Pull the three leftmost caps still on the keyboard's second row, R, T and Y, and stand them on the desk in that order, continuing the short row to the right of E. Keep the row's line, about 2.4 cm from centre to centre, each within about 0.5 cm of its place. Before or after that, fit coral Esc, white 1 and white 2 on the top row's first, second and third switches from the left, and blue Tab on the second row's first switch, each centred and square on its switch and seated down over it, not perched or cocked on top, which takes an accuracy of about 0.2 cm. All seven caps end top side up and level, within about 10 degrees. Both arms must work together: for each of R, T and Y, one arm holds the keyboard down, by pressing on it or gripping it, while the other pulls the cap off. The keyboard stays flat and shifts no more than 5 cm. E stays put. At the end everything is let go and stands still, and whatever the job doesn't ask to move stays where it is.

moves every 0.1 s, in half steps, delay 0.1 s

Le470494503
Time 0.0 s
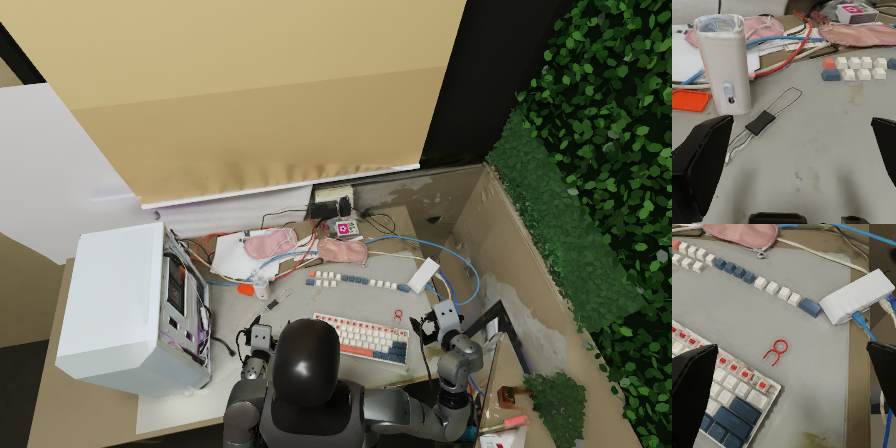C558 R561741331469560574594505535082e565735267 L458765336518531593598498482082e445747247

Le442486509
Le423480516
Le425476521
Le429474527
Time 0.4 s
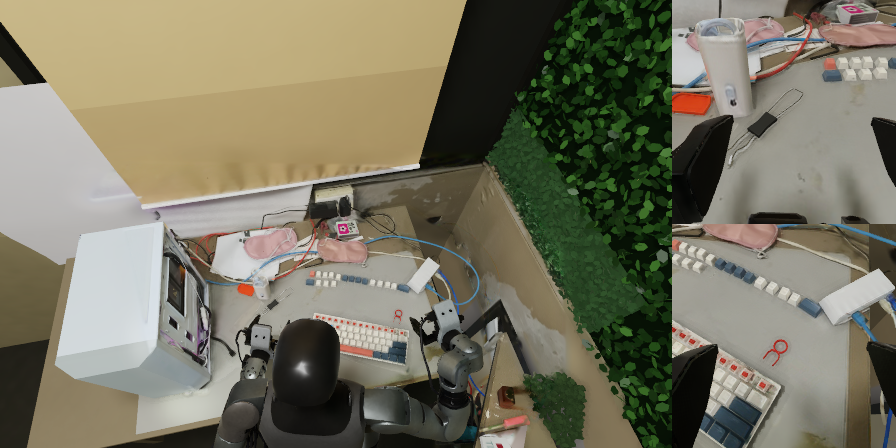C558 R561741331469560574594505535082e565735267 L459764336519531593598499481082e435744250

Le432472535
Le430468543
L496504498e428462551
L494504498
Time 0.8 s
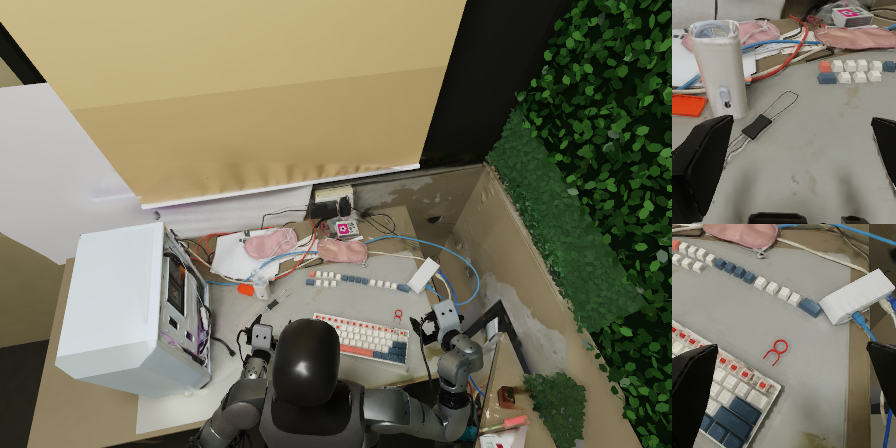C558 R561741331469560574594505535082e565735267 L460764336520530593598497480082e426740254

L492504498
L492504500
L494502500
L496502500
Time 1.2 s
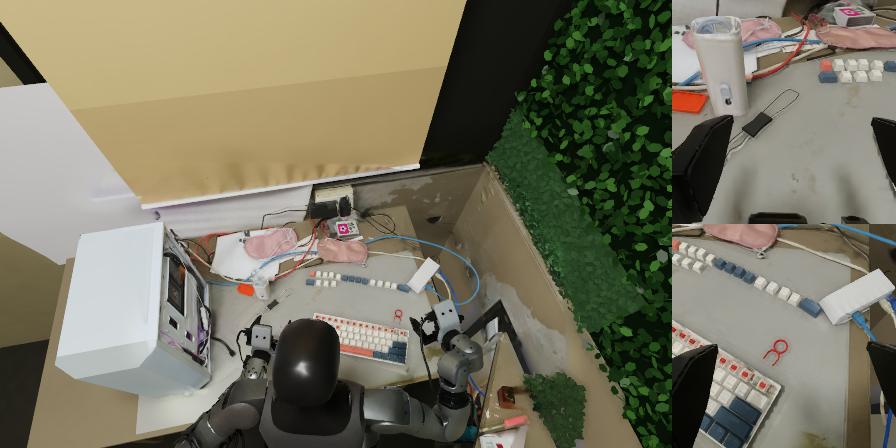C558 R561741331469560574594505535082e565735267 L459765336519531593598497481082e423738257

hold
hold
L521502517498500502460
L544506534494500502460
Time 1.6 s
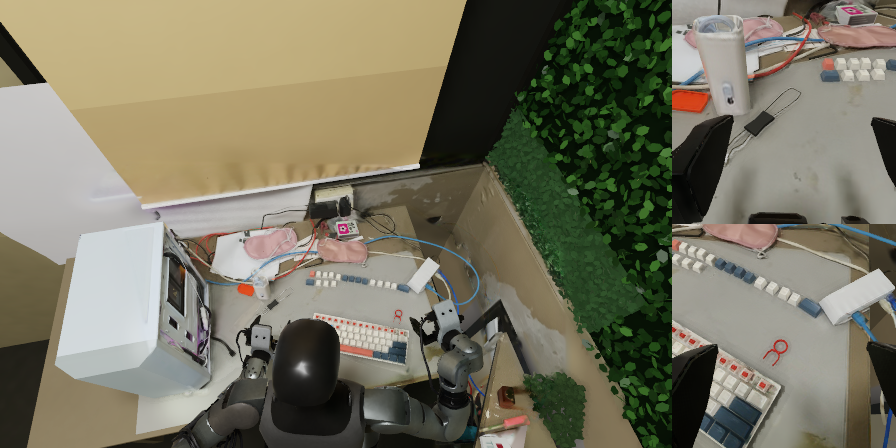C558 R561741331469560574594505535082e565735267 L459765336518531593598498482069e424741262

L573530565472498507460
L586554582450498510479
L576568583443500515492
L551582570441500517500
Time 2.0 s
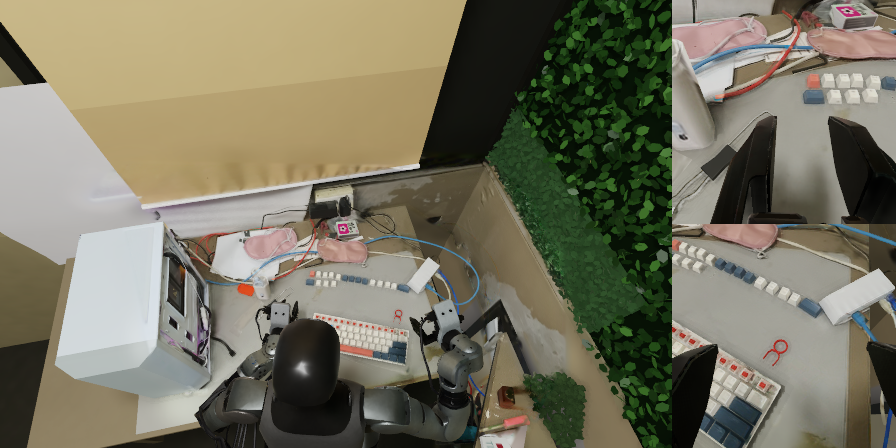C558 R561741331469560574594505535082e565735267 L474767352516545588599496484029e432751279

L524564549455498514500
L510542540468498509500
L501522518484498507500
L498508510494498502500
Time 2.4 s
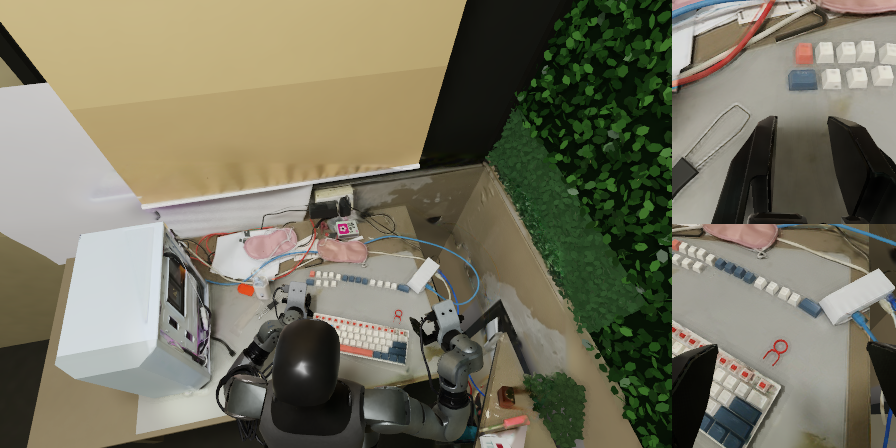C558 R561741331469560574594505535082e565735267 L477776359512564576599500485029e441753293

L500498506
L500494506
L502494506
L502492506
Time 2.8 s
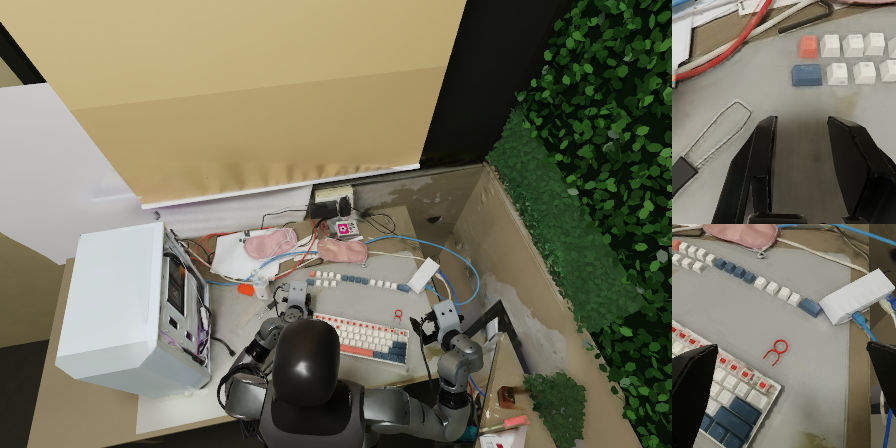C558 R561741331469560574594505535082e565735267 L477777359511565575599500485029e441752294

L500494506
L500496504
hold
hold
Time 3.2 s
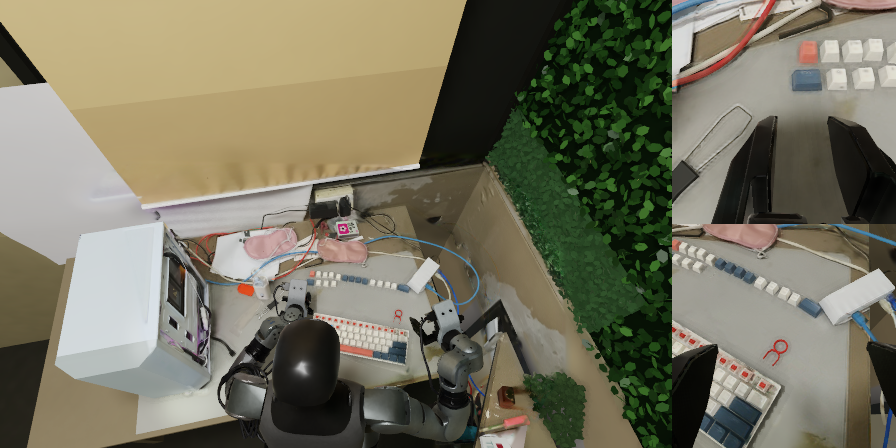C558 R561741331469560574594505535082e565735267 L477776360511564576599500485029e442752296

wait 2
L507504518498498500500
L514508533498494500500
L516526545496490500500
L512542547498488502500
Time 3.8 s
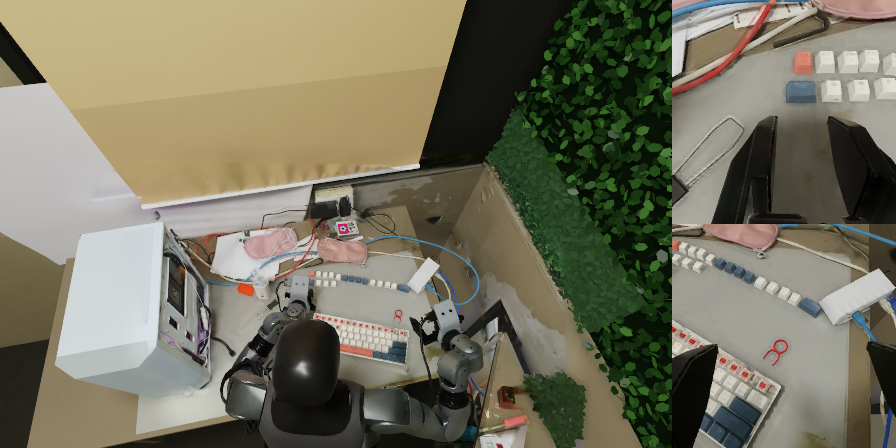C558 R561741331469560574594505535082e565735267 L480777365510565575599498488029e445752298

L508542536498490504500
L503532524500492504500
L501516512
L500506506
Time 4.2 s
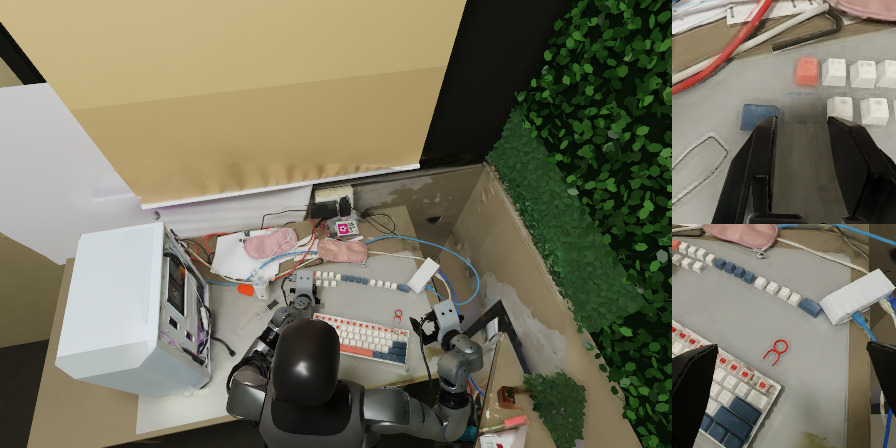C558 R561741331469560574594505535082e565735267 L481783369506567574600499494029e449751301

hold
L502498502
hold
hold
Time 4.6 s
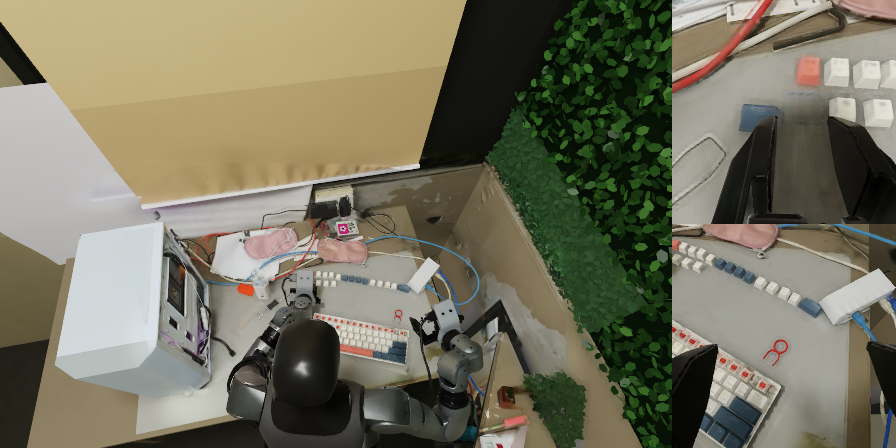C558 R561741331469560574594505535082e565735267 L481783369505566575600499494029e449751301

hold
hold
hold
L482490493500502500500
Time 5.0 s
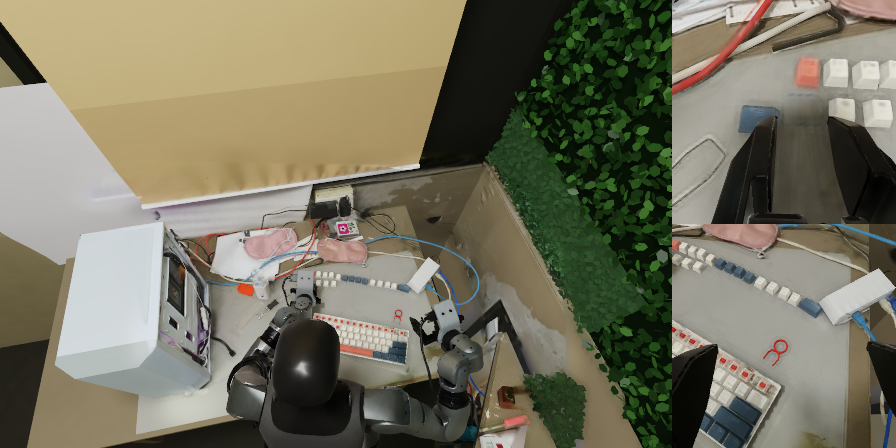C558 R561741331469560574594505535082e565735267 L481783369505566575600500493029e448751301

L461482486500506500500
L453482480500508500500
L457488480498508498500
L482498493
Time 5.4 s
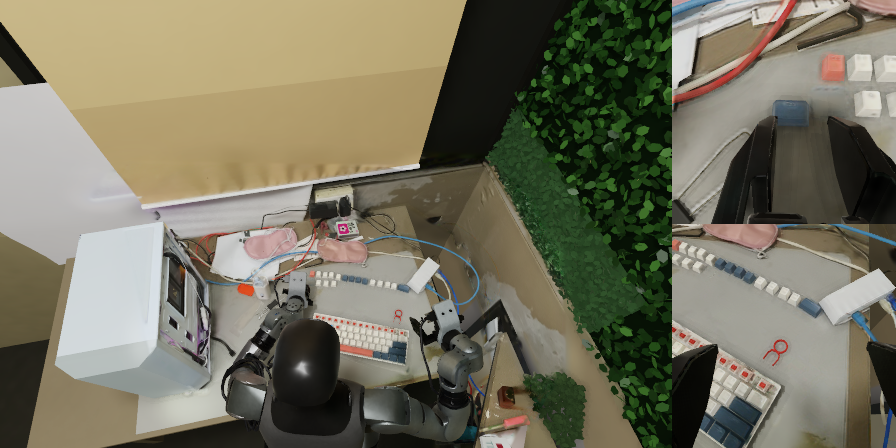C558 R561741331469560574594505535082e565735267 L473781367507566575599501489029e443751299

L494508506
L502512510
L498514510
L498508506
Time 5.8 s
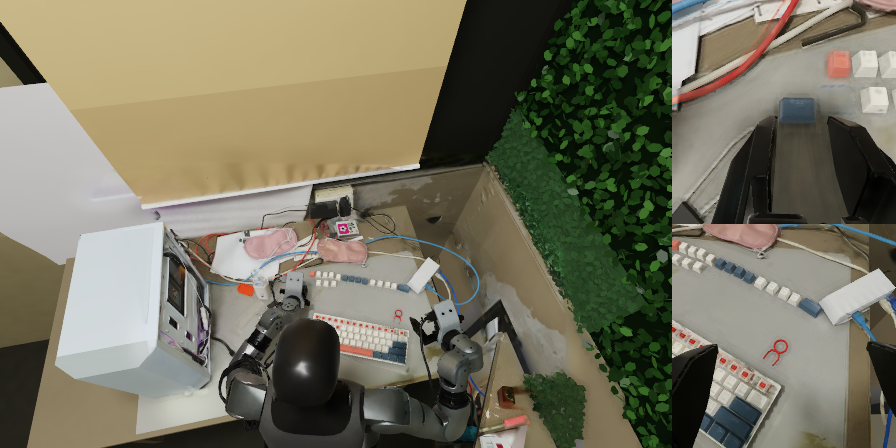C558 R561741331469560574594505535082e565735267 L474782368509566574599500488029e442751299

L498504504
hold
hold
hold
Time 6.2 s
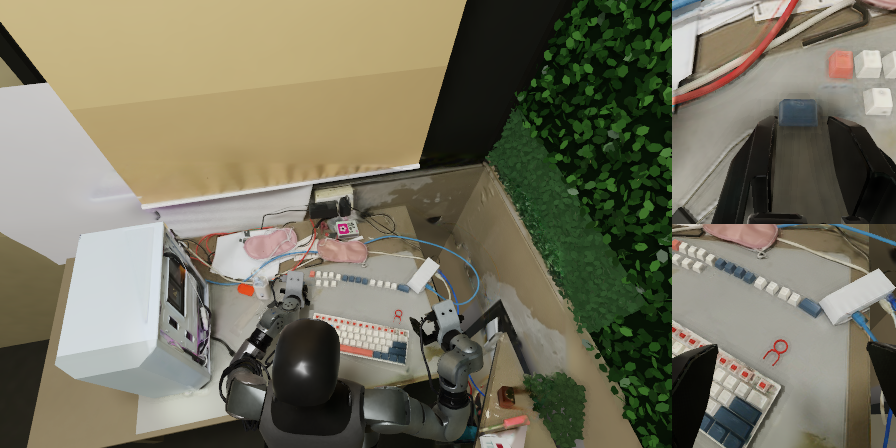C558 R561741331469560574594505535082e565735267 L474783369509566574599500488029e443750300

hold
L498504506
L499508512
L499510516
L499514514
L498514508
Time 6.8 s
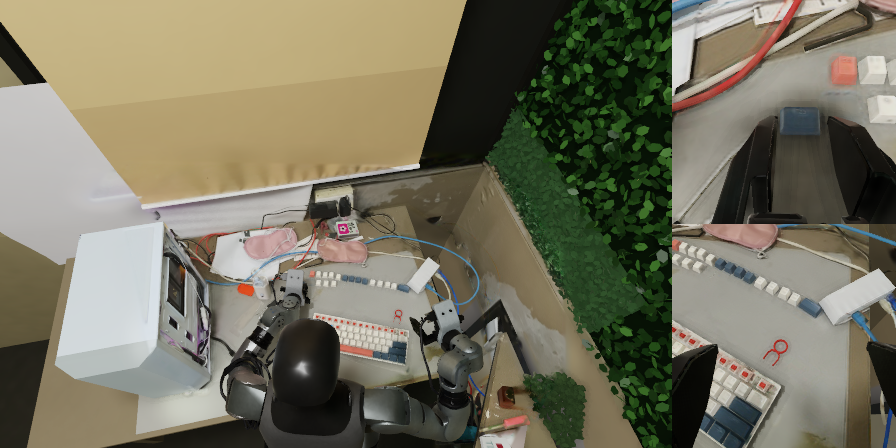C558 R561741331469560574594505535082e565735267 L474784371509566574599499489029e443750300

L498514504
L500510502
L500508500
L500504500
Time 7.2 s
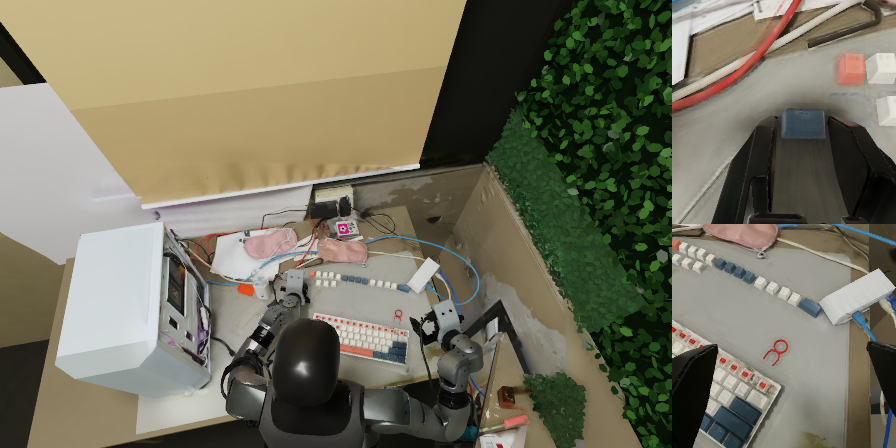C558 R561741331469560574594505535082e565735267 L473786371509566574599500489029e444750301

hold
hold
hold
hold
L500502500500500500471
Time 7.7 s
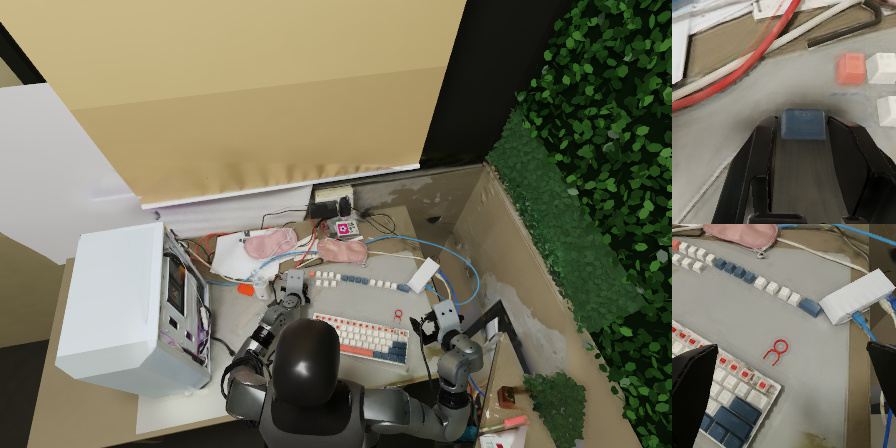C558 R561741331469560574594505535082e565735267 L473786371509566574599500489029e444750301

L500502500500500500471
L500502500500500500478
L500502498500500500478
L500502498500500500478
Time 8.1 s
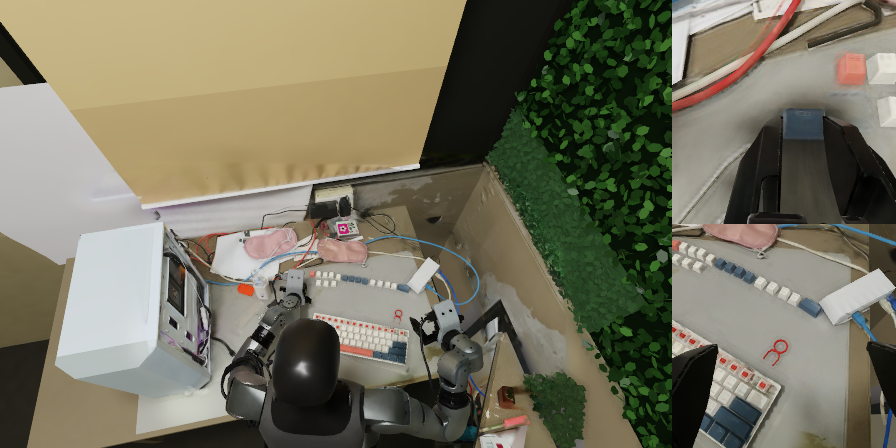C558 R561741331469560574594505535082e565735267 L473786371509566575599500489022e444750301

L500492506506500500490
L503484512512500499490
L503474518520500497490
L503466522524500497490
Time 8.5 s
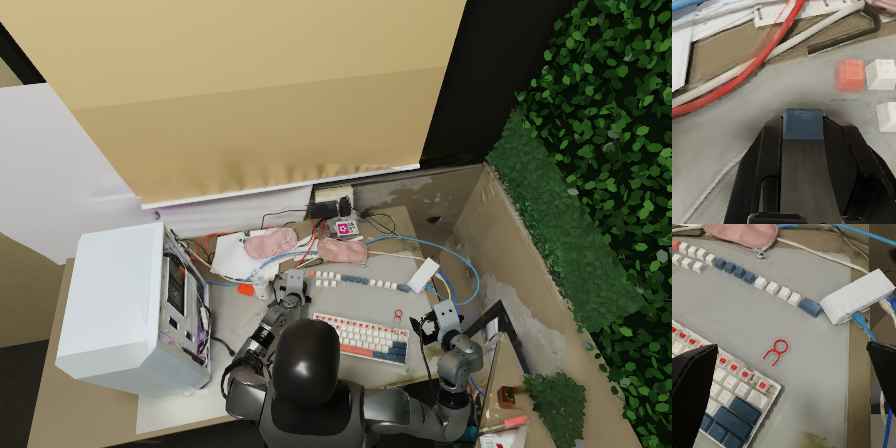C558 R561741331469560574594505535082e565735267 L473785373509562578599500489022e443750300

L506454498516502497490
L505444472506502500490
L527436429496506500490
L548430404492508498490
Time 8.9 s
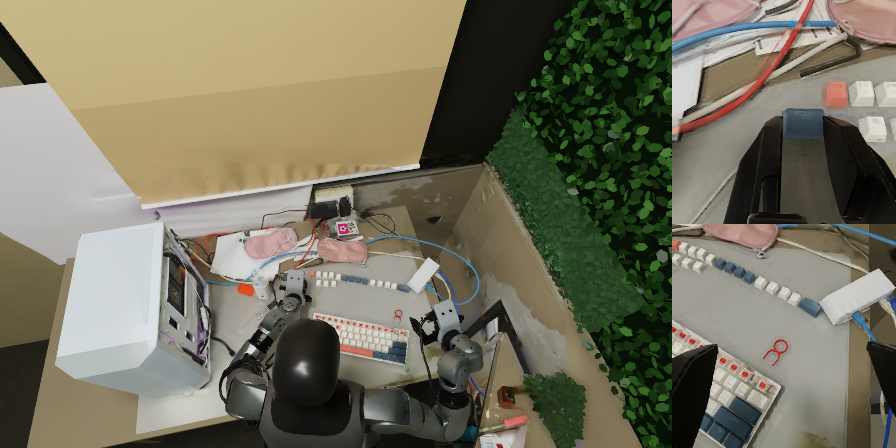C558 R561741331469560574594505535082e565735267 L476776367510559580599501487022e444752297

L573442385490510500490
L582454376488512501490
L567486383490512502490
L545510392490512502490
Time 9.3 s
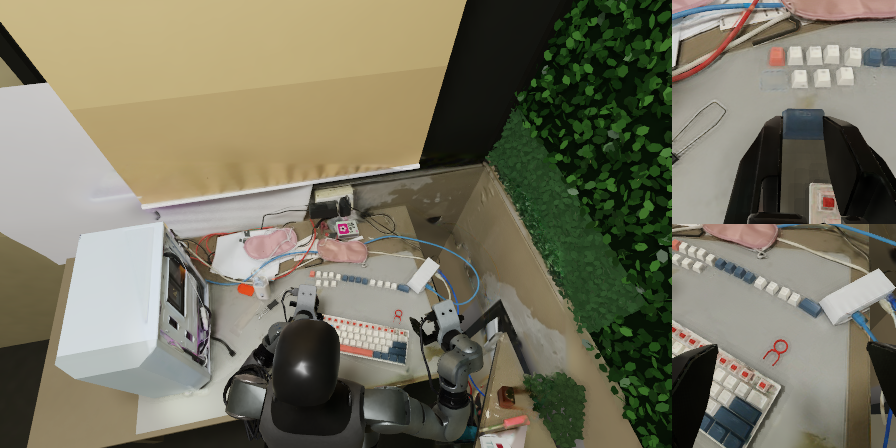C558 R561741331469560574594505535082e565735267 L488770347514564576598499482022e447755290

L518526423494508502490
L506524450498506500490
L501514476
L501506488
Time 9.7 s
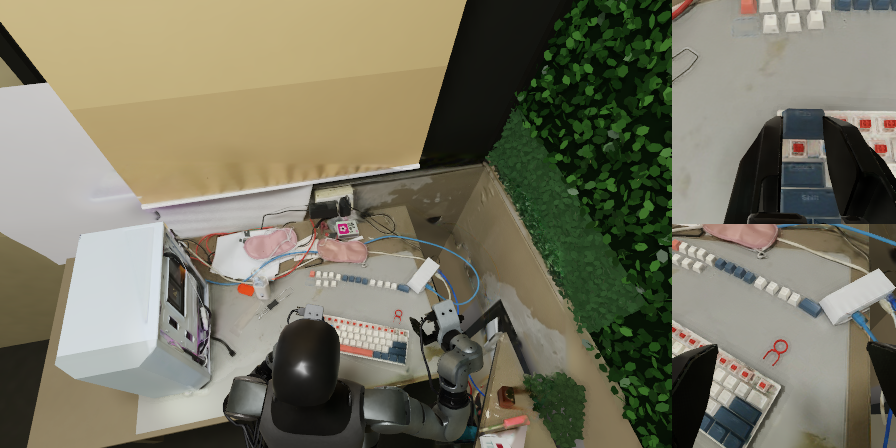C558 R561741331469560574594505535082e565735267 L489774339515566574598500480022e447757284

L504500496
L502500496
L502500494
L502500494
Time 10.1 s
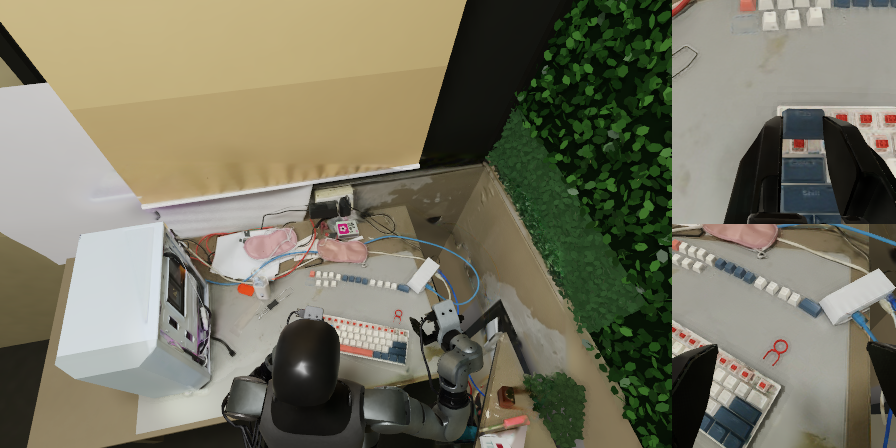C558 R561741331469560574594505535082e565735267 L489773339516565574598500480022e446757284

L502502496
hold
hold
L500508496
L500514492
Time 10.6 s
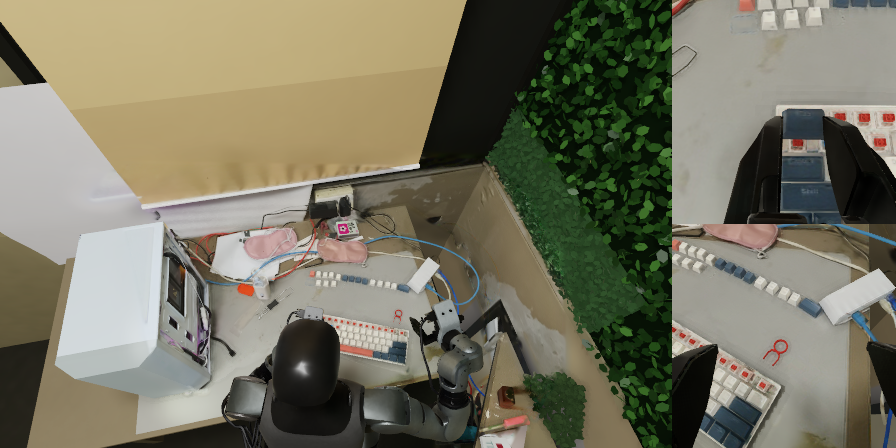C558 R561741331469560574594505535082e565735267 L489774338516565574598499479022e446757283

L498516492500498500490
L498518496
L498514500
L498512502500498502490
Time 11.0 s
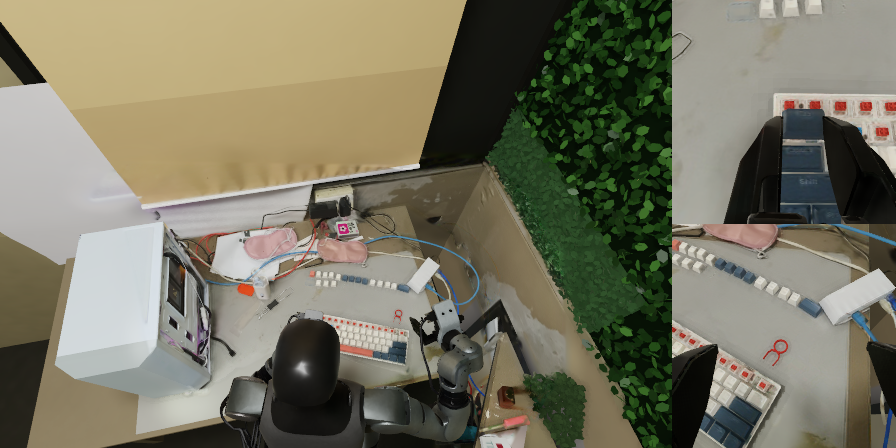C558 R561741331469560574594505535082e565735267 L489776337516565574598499480022e445757281

L498506500
L498504500
hold
hold
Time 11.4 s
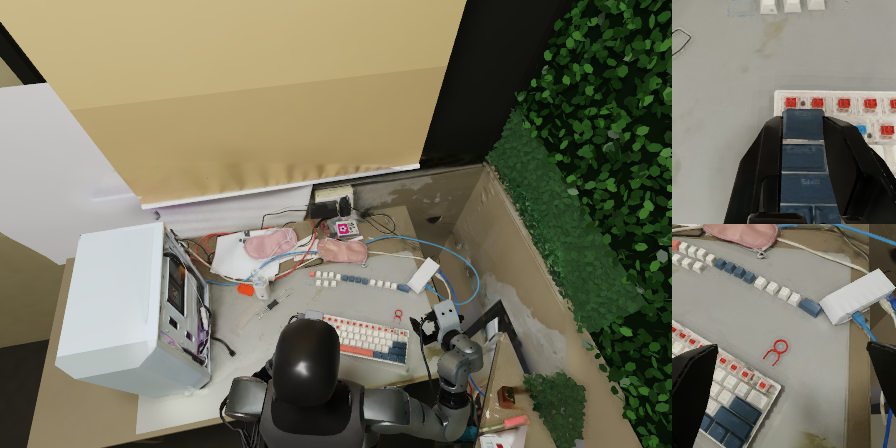C558 R561741331469560574594505535082e564735267 L489777337515566574598500481022e445757281

hold
L496506502
L494508504
L496510502
L496512500
L498514500
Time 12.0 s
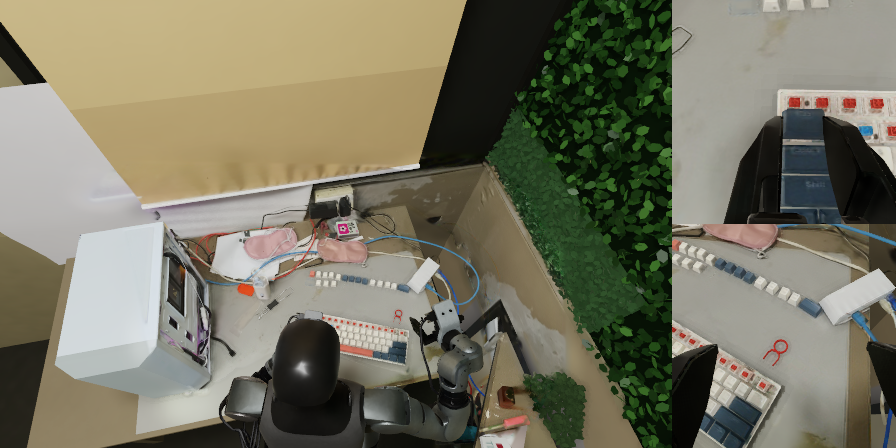C558 R561741331469560574594505535082e564735267 L488778337515566574598500481022e445757281

L498514500
L500510500
L498508498
L500504500
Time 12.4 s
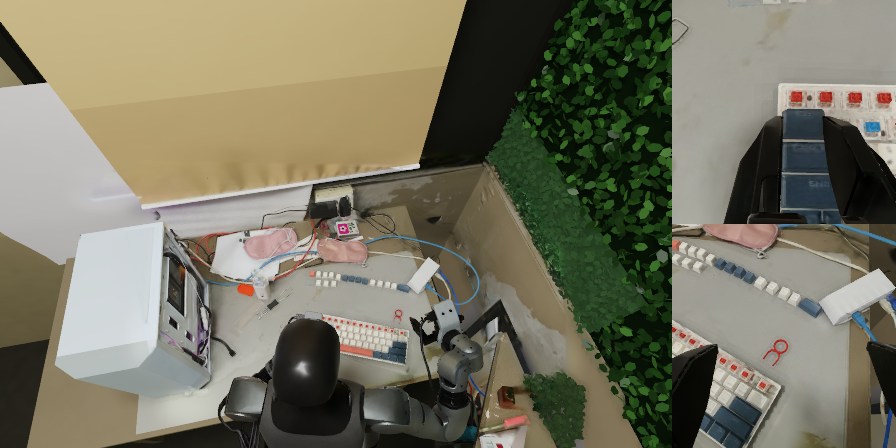C558 R561741331469560574594505535082e564735267 L488780337515565574598499481022e444757280

hold
hold
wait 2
L498502500500500502514
L498502498500500500510
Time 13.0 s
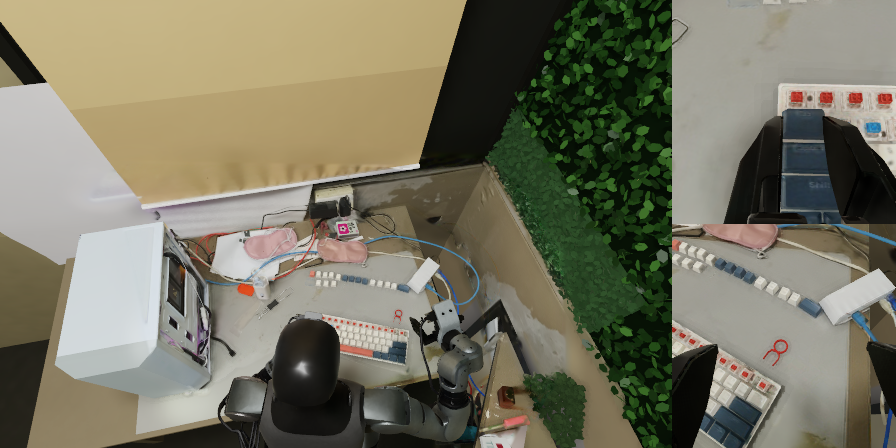C558 R561741331469560574594505535082e564735267 L488780337514565574598500481027e444757280

L500502498500500500508
hold
hold
hold
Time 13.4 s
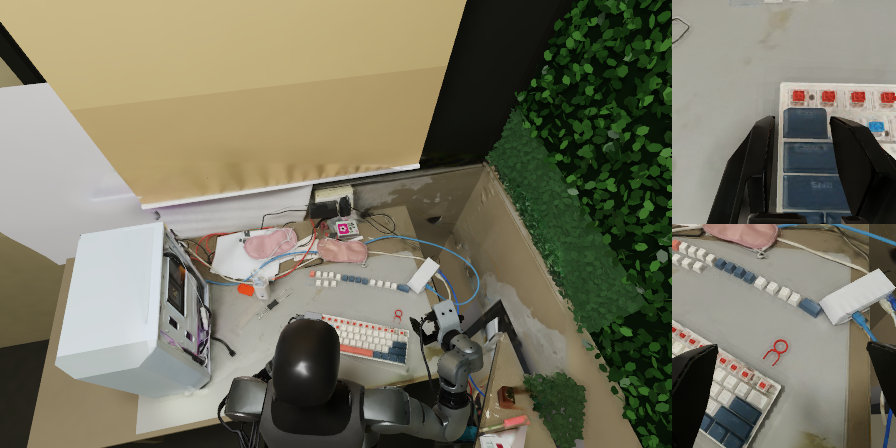C558 R561741331469560574594505535082e564735267 L488781337514565574598500481032e444757280

hold
L502496500
L502490500
L502484500
L502476500
L500470504
L499470526
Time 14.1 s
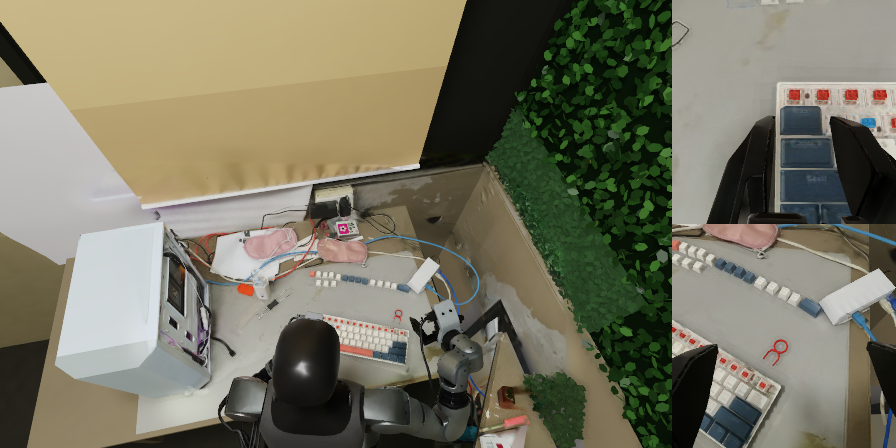C558 R561741331469560574594505535082e564735267 L488777337515566574598501480032e445757283

L500472548
L486480587500496498486
L467492614496494500486
L456510634496492500492
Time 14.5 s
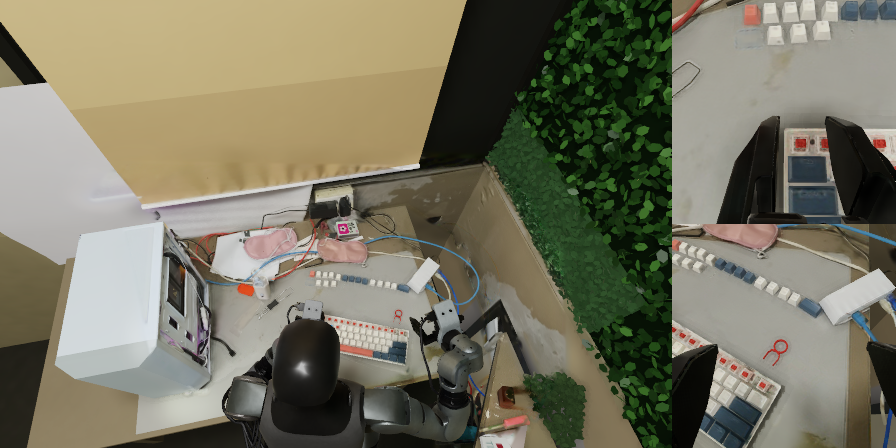C558 R561741331469560574594505535082e564735267 L487774349515564575598501480019e446755290

L448526641496492500500
L462538626498492498500
L473538613500490498500
L490532579500492498500
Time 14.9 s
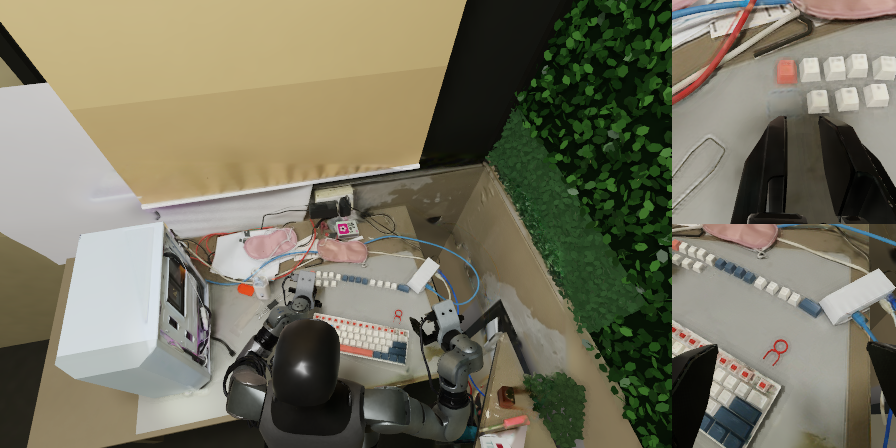C558 R561741331469560574594505535082e564735267 L482780372513567573598500483018e447749303

L500522554
L503508530
L501496520
L501488512
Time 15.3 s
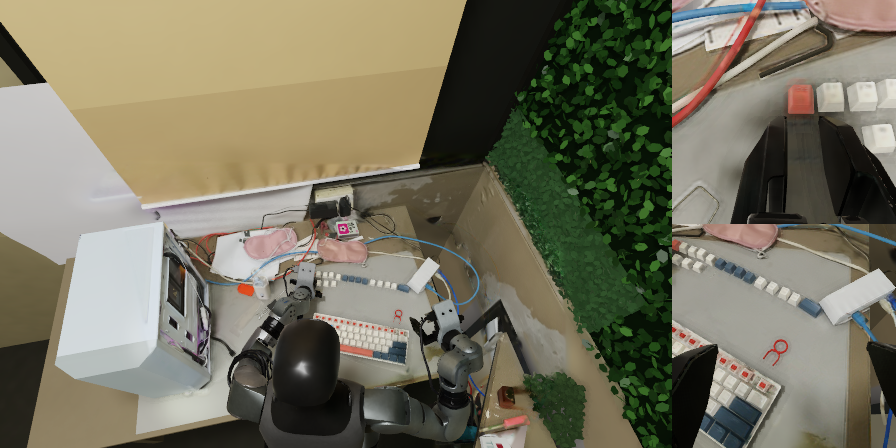C558 R561741331469560574594505535082e564735267 L482784375512568572599500483018e450748307

L501484512
L501484512
L501484512
L500486510
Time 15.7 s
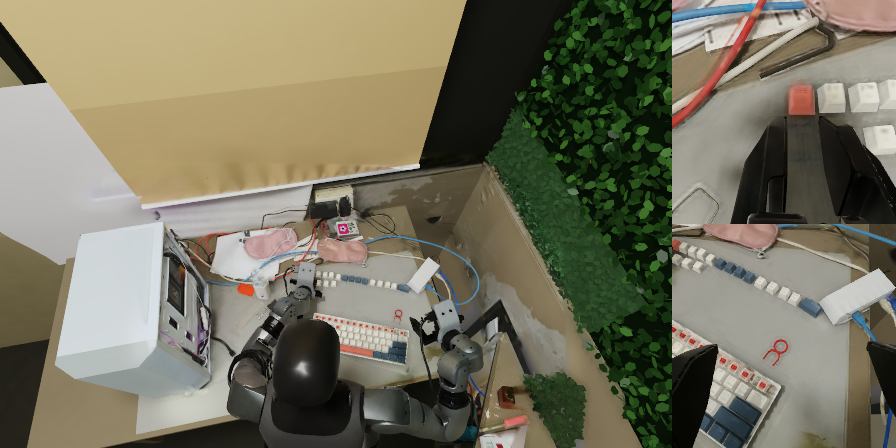C558 R561741331469560574594505535082e564735267 L482784376513567573599500483018e450748307

L498490508
L498494504
hold
hold
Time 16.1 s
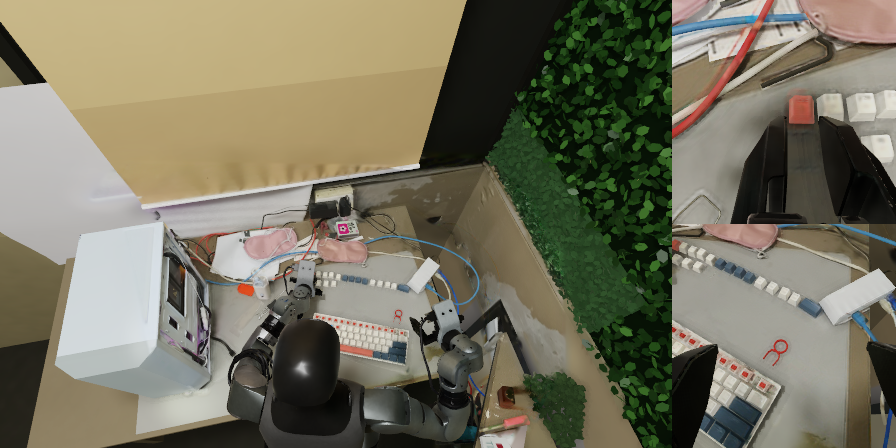C558 R561741331469560574594505535082e564735267 L482783377513566574599499484018e450747308

hold
L500502508
L501506516
L501512518
L501518514
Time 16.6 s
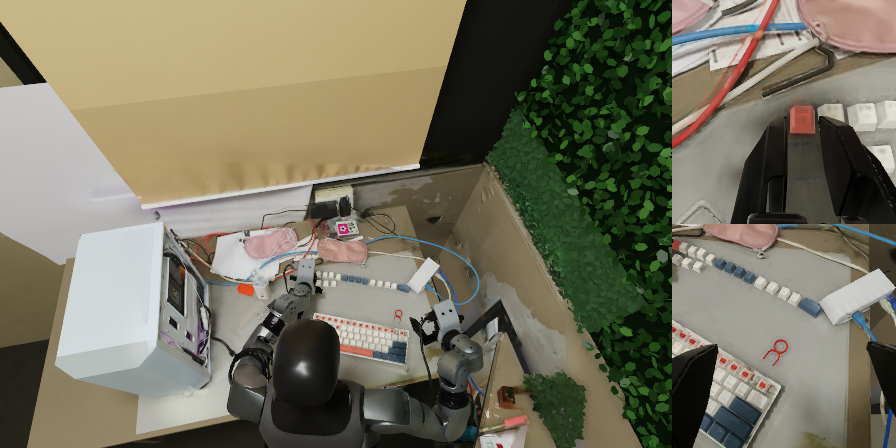C558 R561741331469560574594505535082e564735267 L482783379513566574599499484018e451746308

L500520506
L500518504
L500514500
L502510498
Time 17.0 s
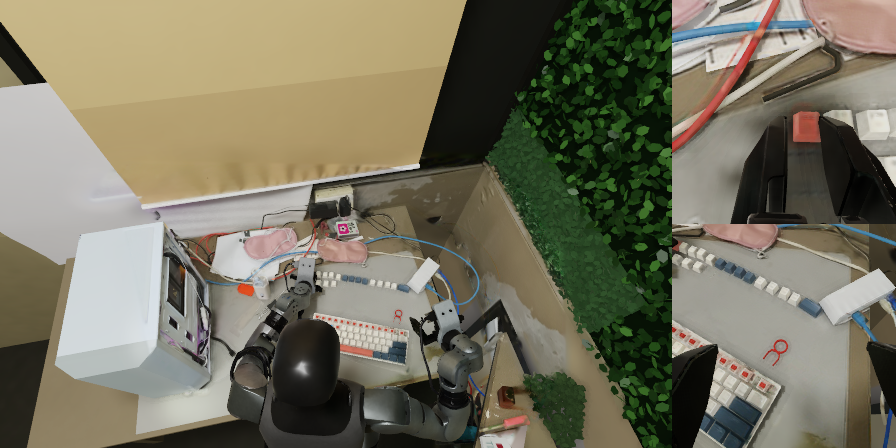C558 R561741331469560574594505535082e564735267 L482785380512566574599499485018e452746309

L502508498
L502506498
L502506496
L502504498
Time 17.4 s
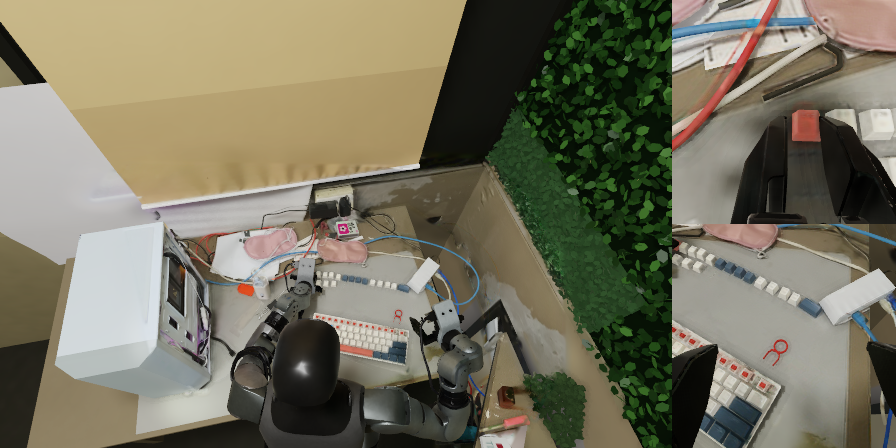C558 R561741331469560574594505535082e564735267 L482786380512566574599499485018e452746309

L502504498
L502504498
hold
hold
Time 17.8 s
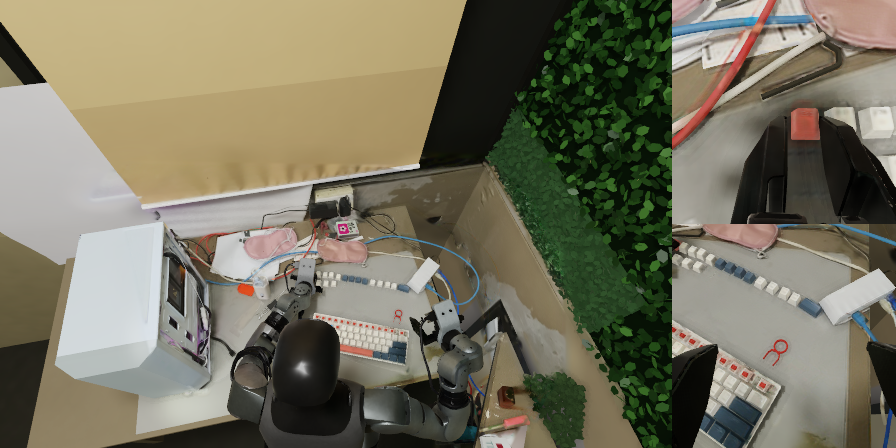C558 R561741331469560574594505535082e564735267 L482786380512566574599499484018e452746309

hold
hold
L500500500500500500481
L500500500500500500481
L500500500500500500488
